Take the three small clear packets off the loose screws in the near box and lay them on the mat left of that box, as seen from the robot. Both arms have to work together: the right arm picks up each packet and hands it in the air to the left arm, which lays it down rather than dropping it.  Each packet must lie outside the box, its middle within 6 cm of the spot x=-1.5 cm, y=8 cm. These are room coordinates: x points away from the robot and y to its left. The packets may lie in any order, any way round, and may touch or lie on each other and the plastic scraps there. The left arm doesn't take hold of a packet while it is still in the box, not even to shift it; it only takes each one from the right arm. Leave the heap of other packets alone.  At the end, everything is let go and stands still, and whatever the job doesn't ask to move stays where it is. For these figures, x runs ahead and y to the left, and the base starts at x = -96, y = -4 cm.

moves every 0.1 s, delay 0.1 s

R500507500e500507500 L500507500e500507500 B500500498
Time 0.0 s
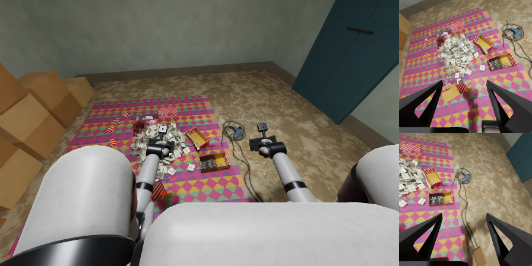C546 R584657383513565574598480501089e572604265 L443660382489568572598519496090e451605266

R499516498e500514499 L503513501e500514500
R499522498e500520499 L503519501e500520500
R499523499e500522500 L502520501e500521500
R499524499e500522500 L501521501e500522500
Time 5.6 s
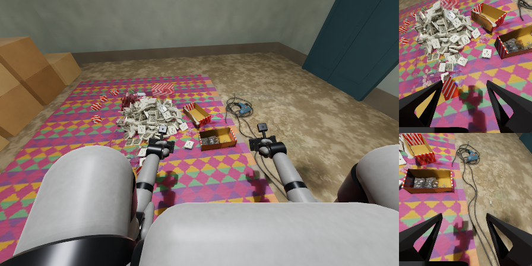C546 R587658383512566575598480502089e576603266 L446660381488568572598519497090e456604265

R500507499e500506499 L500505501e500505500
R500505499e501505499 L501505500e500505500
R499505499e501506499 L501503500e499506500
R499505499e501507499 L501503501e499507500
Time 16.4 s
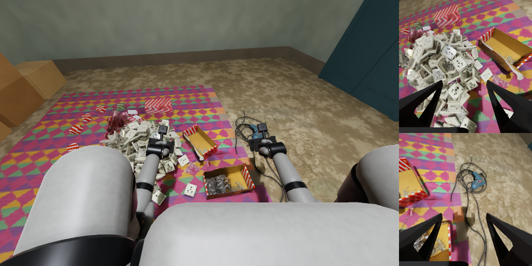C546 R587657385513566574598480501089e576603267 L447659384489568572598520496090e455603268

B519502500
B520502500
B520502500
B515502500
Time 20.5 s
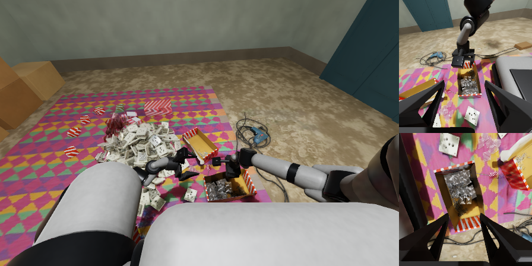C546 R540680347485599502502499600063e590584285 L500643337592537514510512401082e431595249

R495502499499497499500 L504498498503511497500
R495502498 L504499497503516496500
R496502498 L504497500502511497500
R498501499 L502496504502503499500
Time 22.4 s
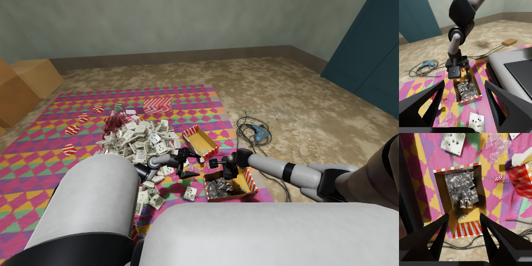C546 R536681344486599500498499600063e587584284 L501642333594533501495516401082e434596251

R501522500e503523501 L499523499e497524499
R501522500e502523501 L498524499e498524499
R502521499e503522501 L497524499e497523499
R501522500e503523502 L499524499e496525499
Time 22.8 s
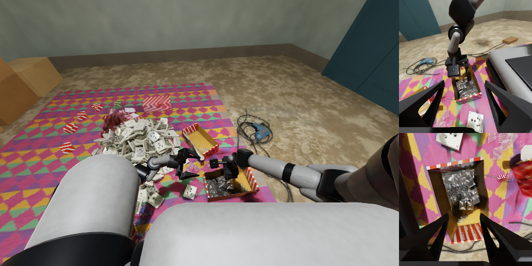C546 R537683345486599501499499600063e588585285 L502643335595533500494517402082e434597253

R501522500e502523501 L499525499e497524499
R503522502e502522500 L497526499e498522499
R502520501e502521501 L497524500e497522499
R501522499e503523501 L499523499e497524499
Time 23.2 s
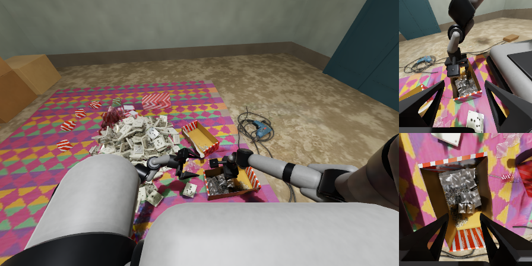C546 R535680344486599501499499600063e586583283 L500641334594533499493517402082e432595253

R501522500e502522501 L499524500e498523499
R501520500e503521501 L498523499e497522499
R501521500e503523502 L499523499e496525499
R500522500e502523501 L499524499e497524499
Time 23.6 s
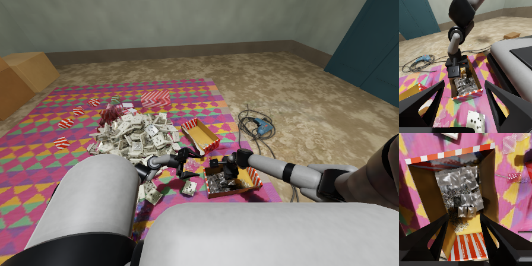C546 R534687345486599500500500600063e585590284 L500647335595532498492517402082e431602254

R502522501e501522500 L497527499e498522499
R503521500e502521501 L497524500e497522499
R501522500e503523501 L499523499e497524499
R500516501e502517501 L499518499e498518499
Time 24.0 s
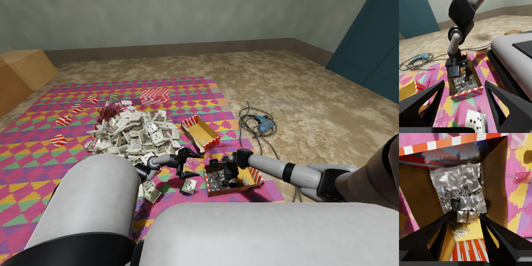C546 R537682346486599501499499600063e588585285 L502643336594533499493516402082e433597255

R501509500e503510501 L498512500e497511499
R501506500e502507501 L499507500e498508499
R503504502e502504500 L497509499e498504499
R503503501e502503500 L498507499e498504499
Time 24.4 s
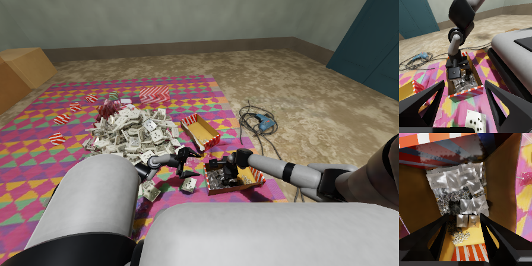C546 R532678346486599500498500600063e584581286 L498639335595533500494517402082e430593253

R501503501e502504501 L497507499e498504499
R501503501e502504501 L497507499e497505499
R502505499e503505501 L498506500e497506499
R501504500e503505501 L499506500e497506499
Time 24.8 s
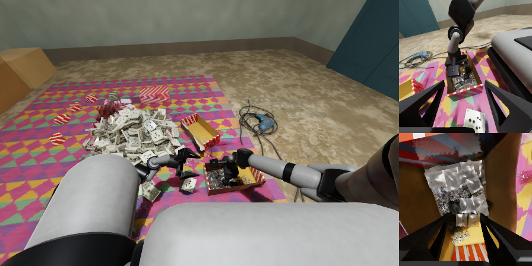C546 R533679346486599500498500600063e584582286 L498640335594533500495516401082e430594253

R500504500e503506501 L499506499e496507499
R500504501e503506502 L498506499e496507499
R500504501e502506501 L498507499e497507499
R502504501e501504500 L496509500e498504499
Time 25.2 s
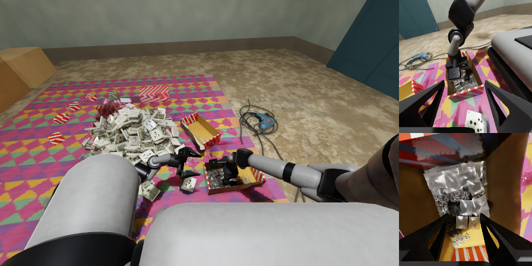C546 R532678346486599500498500600063e584581286 L498638335595532500494517402082e430593253

R502503501e501503501 L497508499e498504499
R501502500e501503501 L498506500e498503499
R502502501e502502501 L498504500e498503499
R502501501e502502501 L498504500e497503499
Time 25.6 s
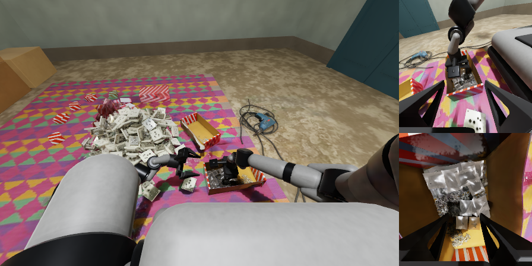C546 R532678346486599500498500600063e584581286 L498639335595533500494516401082e430593253

R502501501e502502501 L498504500e497503499
Re502502501 L498504500e497503499
L498503500
L499502500
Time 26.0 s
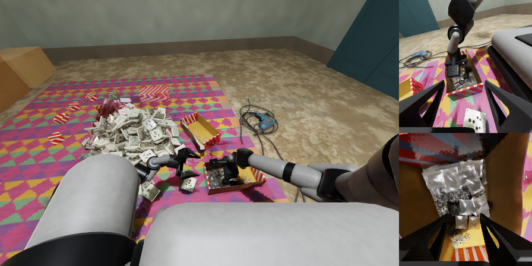C546 R533678346486599500498499600063e584581286 L498640335594533500495516401082e430593253

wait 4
R499504500500501500495
R499507501500502500495
R499508500
R498507501500501500493
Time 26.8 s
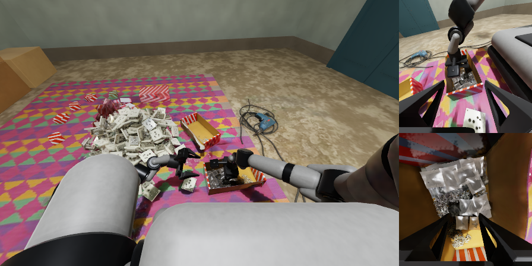C546 R533680346486599499501501600058e583582286 L497640335594533500495516401082e430593253

R498507503501502500493
R499506503
R499507501
R499508501
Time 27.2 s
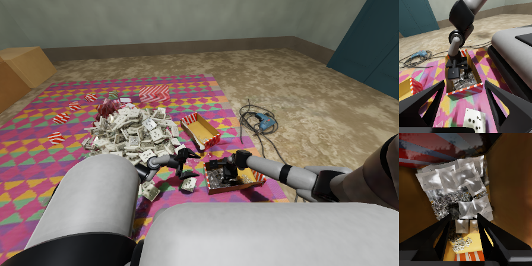C546 R533682346486599500502501600052e581583286 L497640335594533500495516401082e430593253

R499507502501501499500
R499507501
R499507502
R501507502
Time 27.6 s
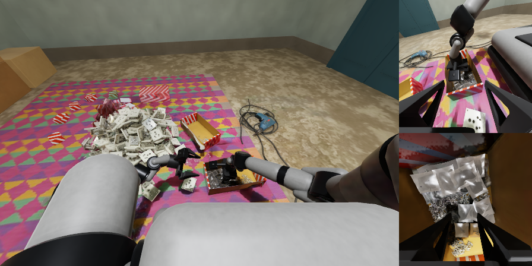C546 R533685346486599500503500600052e580585286 L497640335594533500495516401082e430593253

R499505501
R498503501
R499503502
R501503502
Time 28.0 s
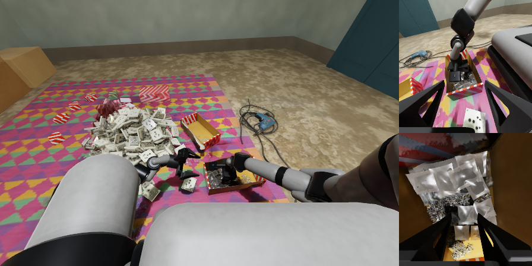C546 R532686346486599500503500600052e579585286 L497640335594533500495516401082e430593253

R501503502
R500503501
R499504501
R500504501
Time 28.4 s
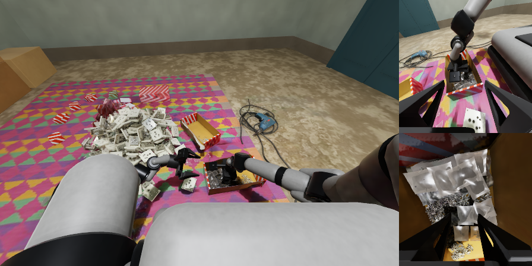C546 R533687346486599500503501600052e578585286 L498640335594533500495516401082e430593253

R500500500500500500500
R500500500
hold
hold
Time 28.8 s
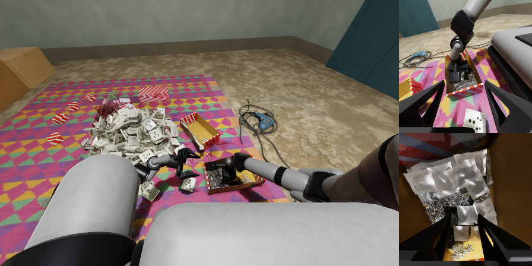C546 R532687346486599500503501600052e578585286 L497640335594533500495516401082e430593253

R500501500500500500468
R500501499500500500468
R501501499500500500481
R501501500500500500492
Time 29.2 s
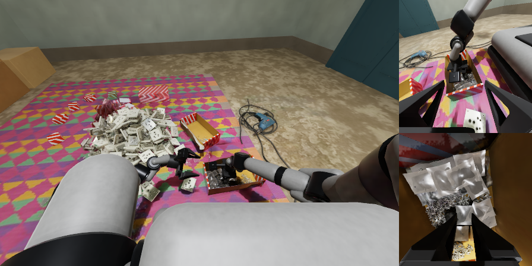C546 R532686346486599500503501600027e578585286 L497640335594533500495516401082e430593253

R501495500500500500493
R500489500500500500493
R501478500500500500493
R502469501
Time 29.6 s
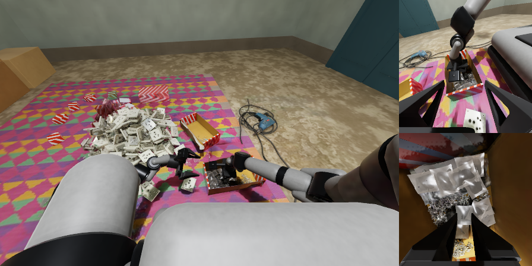C546 R531683346485599500503500600027e580584286 L497640335594533500495516401082e430593253

R503478503
R504493503
R502501499
R502502497
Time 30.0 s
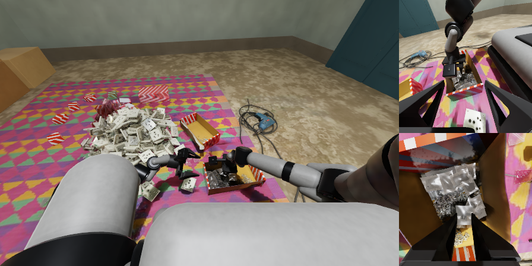C546 R531676348485599502503498600028e584581286 L497640335594533500495516401082e430593253

R501501497
R501501497
hold
hold
